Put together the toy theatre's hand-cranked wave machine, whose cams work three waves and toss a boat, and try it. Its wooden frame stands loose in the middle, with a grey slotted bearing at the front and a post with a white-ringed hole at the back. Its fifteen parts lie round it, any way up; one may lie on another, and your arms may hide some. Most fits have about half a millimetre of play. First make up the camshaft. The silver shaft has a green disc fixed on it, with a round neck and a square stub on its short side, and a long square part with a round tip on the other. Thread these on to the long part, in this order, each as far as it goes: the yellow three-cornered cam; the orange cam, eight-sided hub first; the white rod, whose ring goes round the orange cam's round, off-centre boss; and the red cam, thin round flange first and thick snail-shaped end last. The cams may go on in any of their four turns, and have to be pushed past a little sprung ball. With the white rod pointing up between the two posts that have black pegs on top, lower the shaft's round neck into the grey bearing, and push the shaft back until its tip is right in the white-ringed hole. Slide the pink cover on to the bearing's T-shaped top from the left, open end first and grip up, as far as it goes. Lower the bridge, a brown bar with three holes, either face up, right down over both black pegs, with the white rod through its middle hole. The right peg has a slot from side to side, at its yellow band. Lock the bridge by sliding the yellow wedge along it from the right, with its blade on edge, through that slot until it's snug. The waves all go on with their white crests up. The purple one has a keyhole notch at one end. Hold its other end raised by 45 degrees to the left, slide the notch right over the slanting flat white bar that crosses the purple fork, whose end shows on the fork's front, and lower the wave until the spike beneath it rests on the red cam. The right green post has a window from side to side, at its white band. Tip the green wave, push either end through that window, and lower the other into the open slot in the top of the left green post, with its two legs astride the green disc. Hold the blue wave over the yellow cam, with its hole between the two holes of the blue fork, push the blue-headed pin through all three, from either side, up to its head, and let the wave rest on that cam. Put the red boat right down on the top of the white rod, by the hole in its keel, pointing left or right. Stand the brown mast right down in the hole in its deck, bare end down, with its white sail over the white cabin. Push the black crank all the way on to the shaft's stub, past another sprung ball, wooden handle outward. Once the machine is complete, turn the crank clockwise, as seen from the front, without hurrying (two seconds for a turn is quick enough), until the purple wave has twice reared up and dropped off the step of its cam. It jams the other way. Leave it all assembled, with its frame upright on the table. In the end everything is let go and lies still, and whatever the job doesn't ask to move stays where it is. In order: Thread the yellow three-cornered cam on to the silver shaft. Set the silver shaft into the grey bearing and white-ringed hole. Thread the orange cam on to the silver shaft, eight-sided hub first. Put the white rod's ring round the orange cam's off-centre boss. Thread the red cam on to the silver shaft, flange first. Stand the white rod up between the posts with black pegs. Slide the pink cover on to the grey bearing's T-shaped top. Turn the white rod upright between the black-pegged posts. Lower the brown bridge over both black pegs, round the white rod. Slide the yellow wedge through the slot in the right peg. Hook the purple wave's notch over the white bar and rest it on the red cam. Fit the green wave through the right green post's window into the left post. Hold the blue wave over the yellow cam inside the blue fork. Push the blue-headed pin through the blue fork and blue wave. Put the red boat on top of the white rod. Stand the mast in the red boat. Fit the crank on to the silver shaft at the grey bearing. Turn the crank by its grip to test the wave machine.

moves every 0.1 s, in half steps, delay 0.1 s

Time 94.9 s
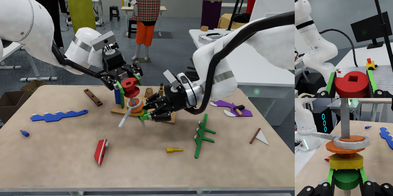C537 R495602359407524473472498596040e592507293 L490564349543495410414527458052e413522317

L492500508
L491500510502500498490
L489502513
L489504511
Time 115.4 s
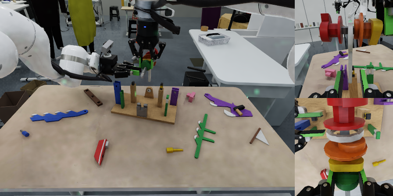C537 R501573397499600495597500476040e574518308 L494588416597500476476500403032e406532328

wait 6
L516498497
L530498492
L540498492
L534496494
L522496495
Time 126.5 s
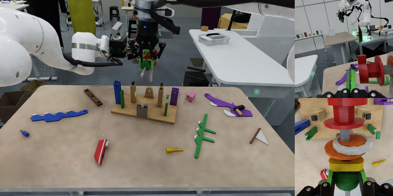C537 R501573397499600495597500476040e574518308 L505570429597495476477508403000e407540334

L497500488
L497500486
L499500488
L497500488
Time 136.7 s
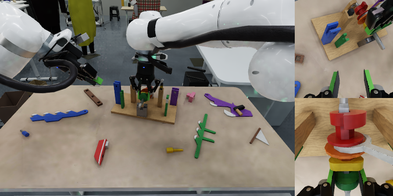C537 R499614399495598479597500476040e570527318 L453589392563575521572455447044e401503266

R498516502
R498516504
R498516504
R500512506504500500490
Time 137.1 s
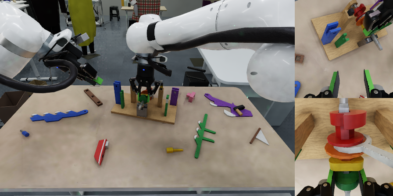C537 R499617399495598479597500476040e570528318 L453589392563575521572455447044e401503266

R500508508
R502504508
R502504506504498500490
R502508508508498498490
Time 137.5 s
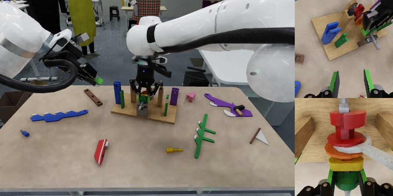C537 R499618400495598480597500476040e570528318 L453589392563575521572455447044e401503266

R502512506510500497490
R500510504512500497490
R500510504512500499490
R500510506508500498490
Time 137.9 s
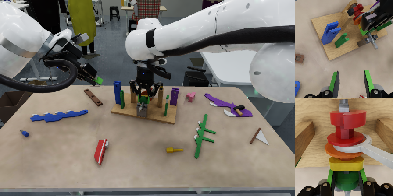C537 R499620401497599488597500477040e569526316 L453589392563575521572455447044e401503266

R502508508506500498490
R501508510506500498490
R501508510506500498490
R500506504
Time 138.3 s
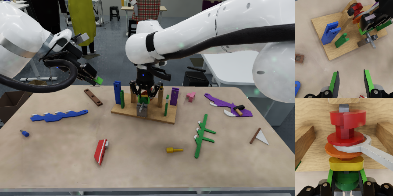C537 R499622402498600491597500477040e570526315 L453589392563575521572455447044e401503266

R500502504
R500502504
R500502504
R500502504
R500502504
R500502504
hold
R500500504502500502514
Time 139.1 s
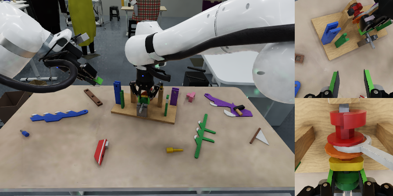C537 R499622402498600492597500477040e569525315 L453589392563575521572455447044e401503266

R500500504502500502510
R500500504502500500510
hold
R498502496
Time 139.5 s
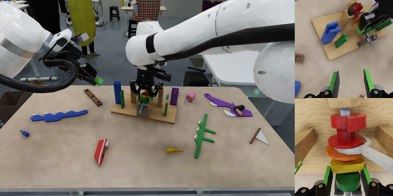C537 R499622403498600493597500477051e569525315 L453589392563575521572455447044e401503266

hold
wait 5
R502470502 L495486512484496503500
R502440504 L489474525470490504500
R504418504500494500500 L484468533468490506500
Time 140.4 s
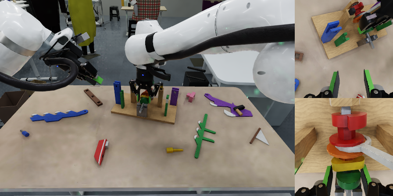C537 R499619403498600493597500477051e569525315 L452588393561577517574452452044e401504268

R504424500500486498500 L487476527474492505500
R502434502500484498500 L491480516478492505500
R500458500500490498500 L493484512486496503500
R502452502500488500493 L491484514486496503500
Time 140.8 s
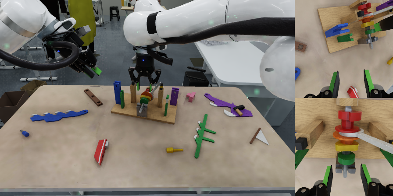C537 R500602404500600493599499485051e571523313 L449582399558582506578447467044e401504279

R504444500502480500493 L493484516480492503500
R504424500502478498495 L489476521476492505500
R504448498502486498500 L491482516484496503500
R519466511500486500500 L493484514486496505500
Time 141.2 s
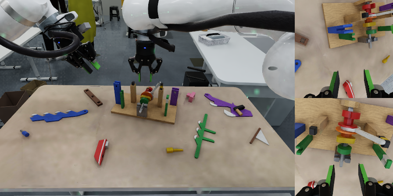C537 R500590404501600495600499498043e572523313 L448579402555583498581445478044e401506287

R539470524502480500500 L493482512482492507500
R551450529502478500500 L489474519478492509500
R527466511500486500500 L493484516486496503500
R531484514500486500500 L498494504
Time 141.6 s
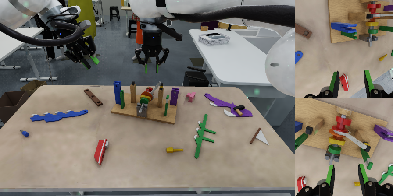C537 R508582408502600496599499510043e574522314 L446576406552585490584447489044e400508293

R547496526500482500500 L500498494
R566486539502480502500 L500496496
R541486522500486502500
R535492516500486500500
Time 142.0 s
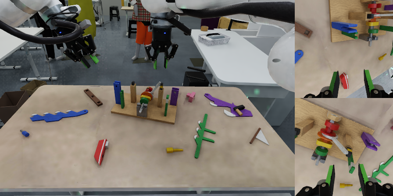C537 R518581414502600497598499521043e576522316 L446576405552585490584447489044e400508294

R543498522500480500500
R566498537500478500500
R543498524500486502500
R535502520500486500500
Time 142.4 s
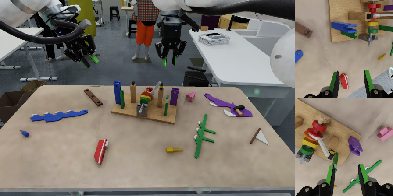C537 R529580420503600497594499534043e580522317 L446575405552585490584447489044e400508294

R543506524500480500500
R566506537498478500500
R543504526498486502500
R531510522498486500500
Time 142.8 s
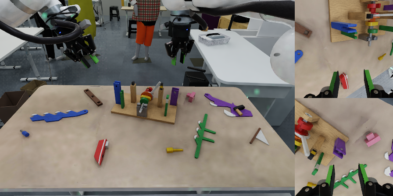C537 R538581425503600497589499545043e582523319 L446575405552585490584447489044e400508294

R539518524498480498500
R562522535498478498500
R541514524498486500500
R527524517498486498500
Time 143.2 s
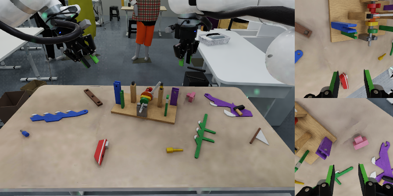C537 R548585431505600495583499556043e584525323 L446575405552585490584447489044e400508294

R527540517496480496500
R543558526494478496500
R527538519498488498500
R508536506498486496500
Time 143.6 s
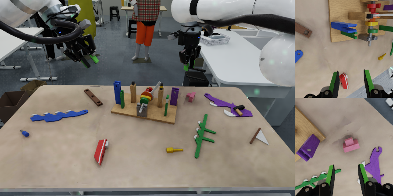C537 R555594435508599493575498566043e584528326 L446575405552585490584447489044e400508294

R498550498496480494500
R506576502492478494500
R506554508496486498500
R502542504496486496500
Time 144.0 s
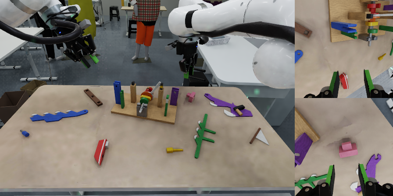C537 R556605435513599490566498575043e583531329 L446575405552585490584447489044e400508294

R498542498494484494500
R498560498492484494500
R498552502494486496500
R500520504498492498500
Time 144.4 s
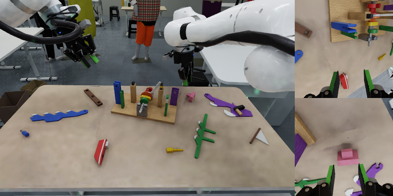C537 R556617435519597487557500582043e581535332 L446575405552585490584447489044e400508294

R500512498498494498500
R502520498
R504526498
R502520500500496500500
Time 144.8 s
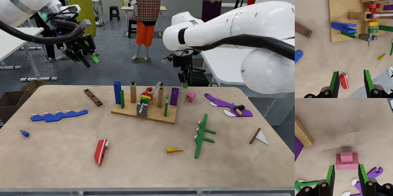C537 R557620435520597487555500584043e581537333 L446575405552585490584447489044e400508294

R502512498
R500512498
R500516498500498498500
R502516498
